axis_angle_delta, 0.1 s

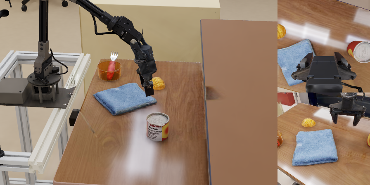R 316 -40 91, 21 7 -97, 25 -97 -1, 51. Camera 362 -1241 748, -5 87 -49, 100 6 0

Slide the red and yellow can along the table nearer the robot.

position: 1.4 -2.7 -0.4; rotation: -0.01 -0.29 -0.96 4.1
